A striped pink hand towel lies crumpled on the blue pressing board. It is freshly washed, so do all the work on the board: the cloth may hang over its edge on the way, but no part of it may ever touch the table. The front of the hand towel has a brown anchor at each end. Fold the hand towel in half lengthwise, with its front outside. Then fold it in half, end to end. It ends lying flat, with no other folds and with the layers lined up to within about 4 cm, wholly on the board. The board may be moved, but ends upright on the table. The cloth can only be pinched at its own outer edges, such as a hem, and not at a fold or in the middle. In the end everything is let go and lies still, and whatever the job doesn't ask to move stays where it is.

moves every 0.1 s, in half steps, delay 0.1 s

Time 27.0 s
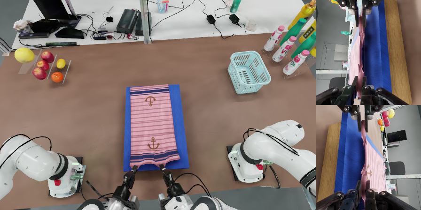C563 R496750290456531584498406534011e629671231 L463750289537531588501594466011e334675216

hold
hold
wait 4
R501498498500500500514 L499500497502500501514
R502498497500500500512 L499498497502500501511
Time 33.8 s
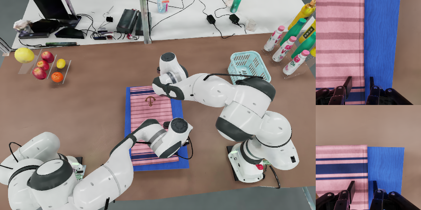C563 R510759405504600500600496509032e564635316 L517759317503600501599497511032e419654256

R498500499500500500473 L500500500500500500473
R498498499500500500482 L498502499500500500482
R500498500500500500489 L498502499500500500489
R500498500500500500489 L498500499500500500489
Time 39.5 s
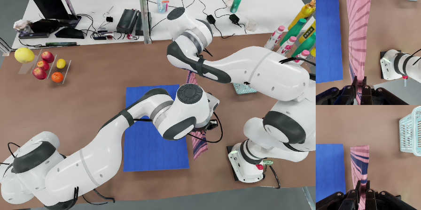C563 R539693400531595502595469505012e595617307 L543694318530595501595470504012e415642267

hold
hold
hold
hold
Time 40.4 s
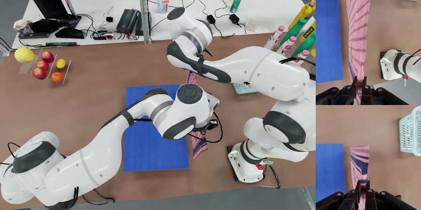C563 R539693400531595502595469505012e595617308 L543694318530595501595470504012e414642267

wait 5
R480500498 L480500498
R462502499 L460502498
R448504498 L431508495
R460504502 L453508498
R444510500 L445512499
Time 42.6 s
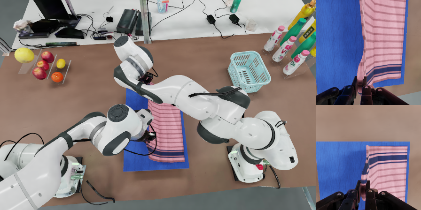C563 R474726397519598502598481505012e554647316 L477723315518598501598482504012e377631245

R591502502496500519490 L590516508499500518490
R601508493500500516490 L597520512498500515490
R600532495502500513490 L601538509501500514490
R598546494501498514490e561446461 L603552506500500516490
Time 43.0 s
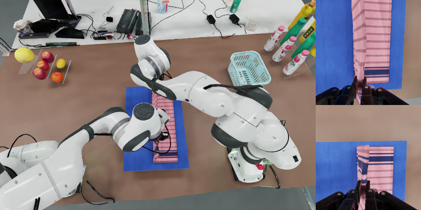C563 R493728398507600500600493504012e563636310 L496727316508600500600492504012e393634253

R593562495500498512490e549462475 L595572508499500513490
R583570497500500512490 L587578509500500512490
R556574495500500507490 L564580500
R541570496 L549574498
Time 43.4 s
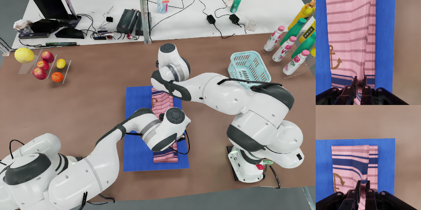C563 R511743398501600500600499504012e570630306 L513743318499600501600501505012e412644258

R518560497 L528562500
R508556498 L520556502
R503542499 L512544500
R499530497 L507534500
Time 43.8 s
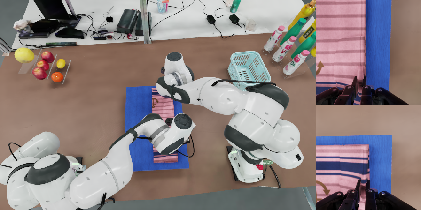C563 R515755398501600500600499504012e568631307 L517754318499600500600501505012e419652259

R495512497 L503514499
R495502497 L501504498
R497496498
R497496498
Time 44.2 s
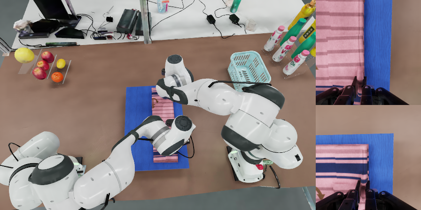C563 R515757398500600500600500504012e567632307 L518756318500600500600500505012e420653259

R497496498
R497496498
R497496498
hold
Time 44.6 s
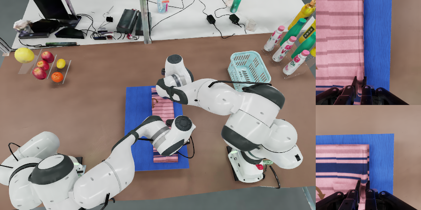C563 R514756398500600500600500505012e567632307 L518756318500600500600500505012e420653259

hold
hold
hold
hold
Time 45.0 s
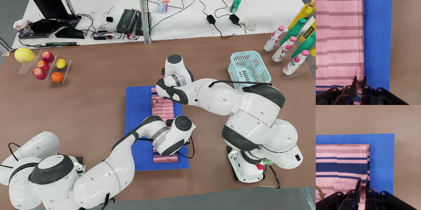C563 R514756398500600500600500505012e567632307 L518756318500600500600500504012e420653259

hold
hold
hold
R500498500500500500514 L500498500500500500514
R500498500500500500512 L500496500500500500512
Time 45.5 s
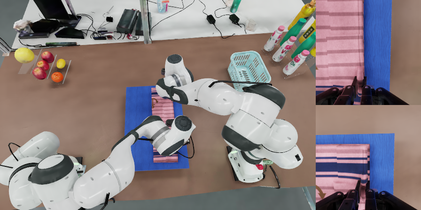C563 R514756398500600500600500505012e567632307 L518756318500600500600500504012e419653259

R500494500500500500529 L500494500500500500528
R500494500501500498520 L500494500500500500520
R500478500500500500516 L499480502500500500516
R500466500500500500511 L499466502500500500510
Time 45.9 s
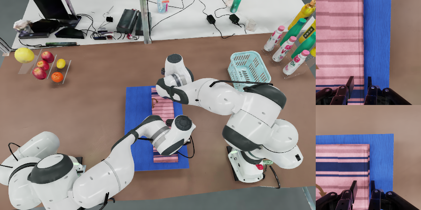C563 R514754398500600501600500505037e569631307 L518755318500600500600500504038e419652260

R499448502 L493442500
R499440502500498500500 L486430501
R490452510500478500500 L455424511499508502500
R486468517500460500500 L427426518499516502500
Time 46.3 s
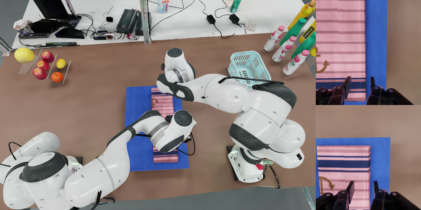C563 R513743399500600500599500512040e572628307 L515741320500600500600500502040e413645260

R483484525500456500500 L408430523500518500500
R481486526500456500500 L407430521500516500500
R480486523500456500500 L407436521500516500500
R482488524498456499500 L405438524500516500500
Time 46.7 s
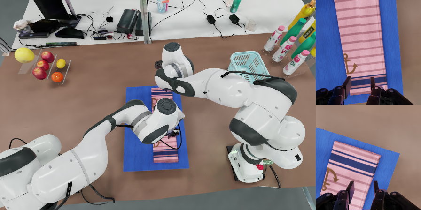C563 R509740404500600501590500544040e573628311 L497727325499600500599500489040e399633260

R483494522498456499500e484512516 L400442526500518500500e417460487
R482496524500456500500 L398448525501520498500e421472478
R481502521500456500500 L397454524501522498500
R480504519500454500500 L394458524500526500500
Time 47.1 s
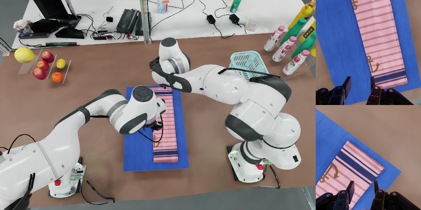C563 R507738407500600500574500568040e571629314 L479718330500600500597500477040e386626258

R485504522500454500500 L393464526500526500500
R485506519500456500500 L392468528501526498500
R486508517500458500500 L392472528501526498500
R486510520500458500500 L391472525498526499500
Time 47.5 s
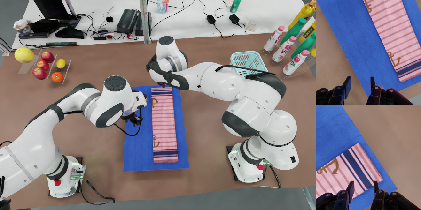C563 R504739411500600500547500588040e569631318 L457712337499600500591501459040e374626252

R486510520500456500500 L393470526498526499500
R486510520498456499500 L392472528499526497500
R486508517498460499500 L404474523501524498500
R487508515500464500500 L413476519501520498500
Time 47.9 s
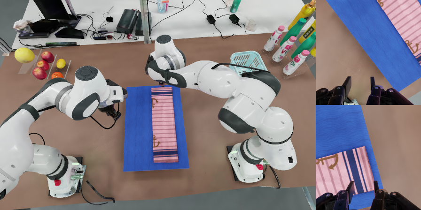C563 R501740414500600500513500599040e567633322 L432706344499600500580500441040e364628245

R489508512500472500500 L434480515500516500500e467504490
R492508509500478500500e489512503 L445484512498514499500e471502495
R495506509500486500500 L469488505498510499500
R495504504499492502500 L480490502
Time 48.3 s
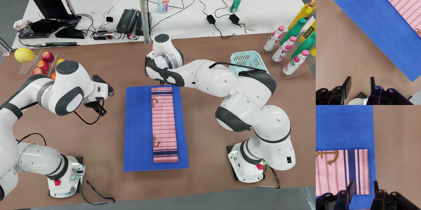C563 R499741416501600500497500600040e566635323 L420704347499600499574500433040e360629243

L494492499
L498494496
L499496497
L499496497
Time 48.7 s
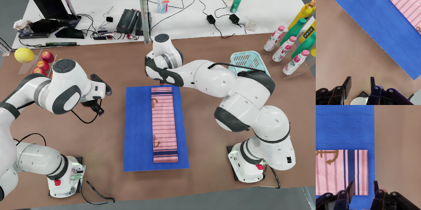C563 R499741416500600500495500600040e565635323 L419703347499600500574501433040e359629243

L501496498
L501494498
L501496498
hold
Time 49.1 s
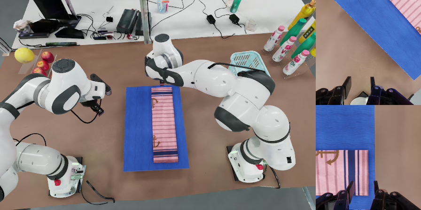C563 R499741416500600500495500600040e565635324 L419703347499600500574500433040e359629243

hold
hold
R498520499
R498538499503500499500
R497556501505500499500
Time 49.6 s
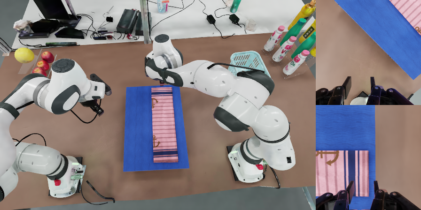C563 R499745416500600500495500600040e564636324 L419703347499600500574500433040e359629243

R497556498506500501500
R498548496
R501542498
R500532500
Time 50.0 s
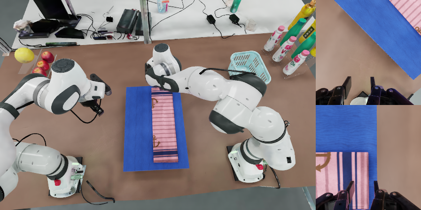C563 R499756416500600502495498600040e561640323 L419703347499600500574500433040e359629243

R499528502
R499514502500500500461
R499504502500500500461
R500504500500500500464
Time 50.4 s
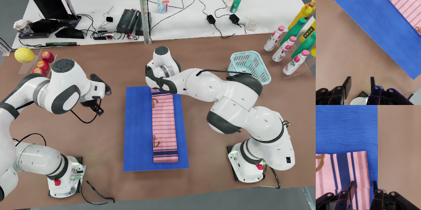C563 R498758416500600502495498600028e560641324 L419703347499600500574500433040e359629243

R503504499501500498473
R502506497501500498481
R501506494501500498489
R502504497500500500489
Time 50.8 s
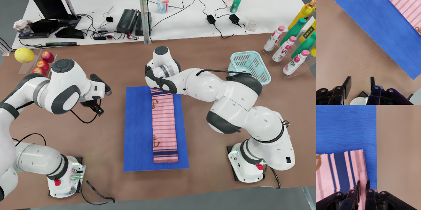C563 R498758417500600503495497600012e560641324 L419703347499600500574500433040e359629243

R502504497500500500489
R502504497
R502504497
R502504497
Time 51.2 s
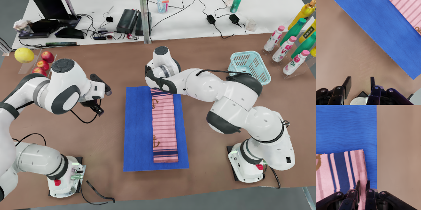C563 R498759416500600503495497600012e559641324 L419703347499600500574500433040e359629243

R502504497
R502504497
R502504497
R502504497
R502504497
R502504497
R502504497
R502504497
R502504497
R502504497
R502504497
R502504497
R502504497
R502504497
R502504497
R502486492
R501468489503500499490
R503438483504500500490
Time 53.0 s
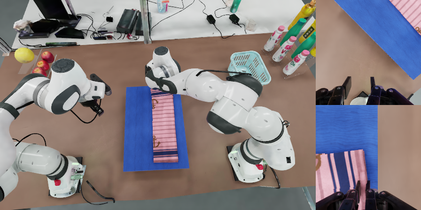C563 R498757415500600503495497600012e561639323 L419703347499600500574500433040e359629243

R504416481506502501490
R509404468509502501490
R509400459512500500490
R506400446512500500490
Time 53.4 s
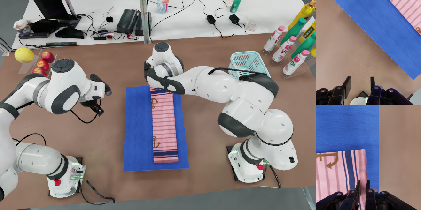C563 R498742411499600508495492600012e568632317 L419703347499600500574500433040e359629243

R508402445513502501490e578446457
R511410437514502499490e591448467
R509416424514502499490
R510426430513502501490
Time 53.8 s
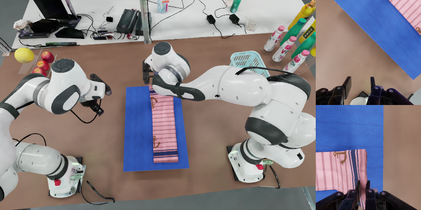C563 R498720396499598520495480598012e588621313 L419703347499600500574500433040e359629243

R515460453511502501490
R514480451510502499490
R508478466512502500490
R501460438517502503490
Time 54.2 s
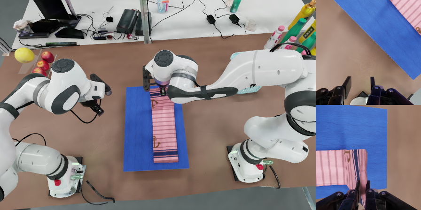C563 R499714386499597526496474596012e607616324 L419703347499600500574500433040e359629243

R508464422521502500490
R509474392525502501490
R510480398524502502490
R510492402524502502490
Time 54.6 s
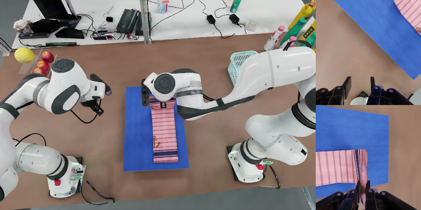C563 R500708368499592540496460592012e616616329 L419703347499600500574500433040e359629243

R509500399527502502490
R508512398530502501490e482496478
R506520402529502503490e469496470
R505530406529502503490
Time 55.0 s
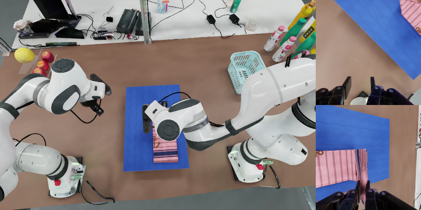C563 R501709345499582557497443582012e614615323 L419703347499600500574500433040e359629243

R503534410530502501490
R502544409531502502490
R501550410529502503490
R502560420527502502490
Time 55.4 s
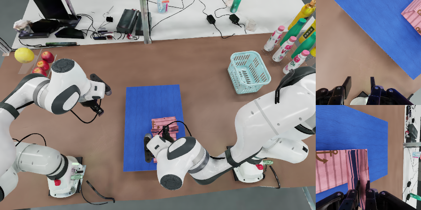C563 R502719323498566575497425566012e602616306 L419703347499600500574500433040e359629243

R500566428527504502490
R499574433531504502490
R500576431533502503490
R500574440533502503490
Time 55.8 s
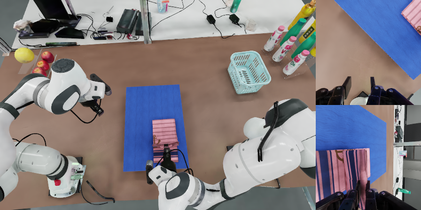C563 R503736308498548588498412548012e590625281 L419703347499600500574500433040e359629243

R498572448531502502490e471592361
R495560465525502501490e485590381
R494550471521500503490
R497534485512502502490
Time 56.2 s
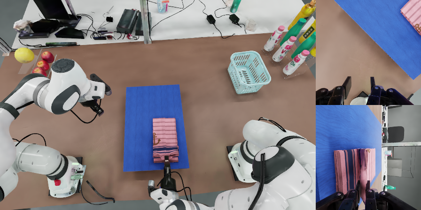C563 R504750299498529596498404529012e584641258 L419703347499600500574500433040e359629243

R493520496508502502490
R493506496
R498498496e507508488
R498492499e508500493
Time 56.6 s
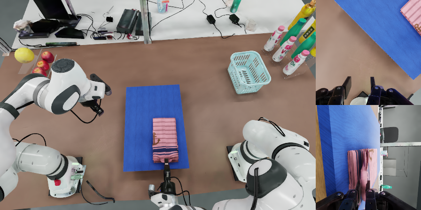C563 R504754298498525597499403525012e583647253 L419703347499600500574500433040e359629243

R498494499
hold
R496498502
R497498501
